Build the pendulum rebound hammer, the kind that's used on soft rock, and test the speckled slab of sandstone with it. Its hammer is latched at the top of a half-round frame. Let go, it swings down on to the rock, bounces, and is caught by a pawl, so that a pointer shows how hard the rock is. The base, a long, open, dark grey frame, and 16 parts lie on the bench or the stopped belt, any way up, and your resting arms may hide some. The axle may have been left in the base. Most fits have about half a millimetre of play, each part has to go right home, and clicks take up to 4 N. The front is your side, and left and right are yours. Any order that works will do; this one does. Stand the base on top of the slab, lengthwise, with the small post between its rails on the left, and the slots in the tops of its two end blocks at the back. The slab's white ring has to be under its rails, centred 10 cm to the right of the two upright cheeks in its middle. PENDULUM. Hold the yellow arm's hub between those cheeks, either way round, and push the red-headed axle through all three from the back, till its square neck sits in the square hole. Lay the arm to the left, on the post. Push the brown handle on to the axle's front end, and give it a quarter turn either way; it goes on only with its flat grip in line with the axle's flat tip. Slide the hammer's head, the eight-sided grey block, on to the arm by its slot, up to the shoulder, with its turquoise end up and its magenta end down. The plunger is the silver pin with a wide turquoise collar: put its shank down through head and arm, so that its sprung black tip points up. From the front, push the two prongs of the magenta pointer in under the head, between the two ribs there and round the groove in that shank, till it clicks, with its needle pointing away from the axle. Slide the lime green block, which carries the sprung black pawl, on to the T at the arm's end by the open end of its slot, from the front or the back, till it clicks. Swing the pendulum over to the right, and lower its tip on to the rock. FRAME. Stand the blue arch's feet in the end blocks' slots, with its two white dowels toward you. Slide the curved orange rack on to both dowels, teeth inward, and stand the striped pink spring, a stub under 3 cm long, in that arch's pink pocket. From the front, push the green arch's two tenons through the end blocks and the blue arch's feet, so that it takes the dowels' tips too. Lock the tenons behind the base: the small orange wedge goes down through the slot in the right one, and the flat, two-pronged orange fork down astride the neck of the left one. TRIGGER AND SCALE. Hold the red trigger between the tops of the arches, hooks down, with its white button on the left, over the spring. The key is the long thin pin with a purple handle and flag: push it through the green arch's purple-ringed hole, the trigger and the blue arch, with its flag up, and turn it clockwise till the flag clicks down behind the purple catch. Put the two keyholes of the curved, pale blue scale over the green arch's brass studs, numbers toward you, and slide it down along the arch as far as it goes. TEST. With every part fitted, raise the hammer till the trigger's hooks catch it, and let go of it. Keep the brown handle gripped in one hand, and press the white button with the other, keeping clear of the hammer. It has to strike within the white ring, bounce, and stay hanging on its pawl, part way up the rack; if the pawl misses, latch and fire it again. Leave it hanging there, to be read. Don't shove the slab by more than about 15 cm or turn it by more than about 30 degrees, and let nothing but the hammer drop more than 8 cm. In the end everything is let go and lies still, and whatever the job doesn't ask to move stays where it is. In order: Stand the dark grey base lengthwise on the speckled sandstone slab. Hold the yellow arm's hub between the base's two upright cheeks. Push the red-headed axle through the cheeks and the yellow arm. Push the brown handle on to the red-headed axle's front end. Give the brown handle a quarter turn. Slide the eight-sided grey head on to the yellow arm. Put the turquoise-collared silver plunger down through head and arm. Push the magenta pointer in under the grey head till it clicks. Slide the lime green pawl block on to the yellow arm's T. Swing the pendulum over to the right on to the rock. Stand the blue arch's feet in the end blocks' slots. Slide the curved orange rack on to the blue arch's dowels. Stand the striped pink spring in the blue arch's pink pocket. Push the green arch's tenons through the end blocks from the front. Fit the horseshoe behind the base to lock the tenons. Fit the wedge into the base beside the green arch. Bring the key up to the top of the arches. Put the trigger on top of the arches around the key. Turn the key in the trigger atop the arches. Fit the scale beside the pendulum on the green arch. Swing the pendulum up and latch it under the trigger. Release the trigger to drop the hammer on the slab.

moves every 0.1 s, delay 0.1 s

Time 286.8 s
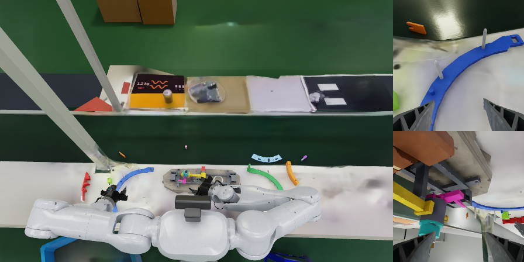C557 R485792359429555544448499415045e602728315 L388810362509565575598507483045e374691295

L488502498502494500500
L488503498502495500500
L486503499503494499500
L484504497503492499500
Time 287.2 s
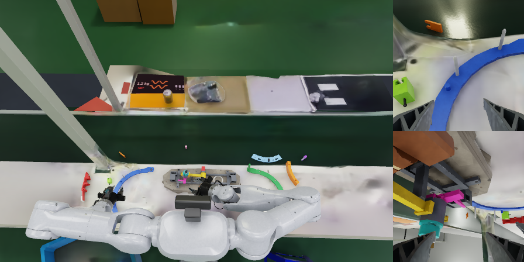C557 R485792359429555544448499415045e602728315 L382810361503562578599506491045e374693295

L489503498502494499500
L489503498502495499500
L487502499503494499500
L486503498503494499500
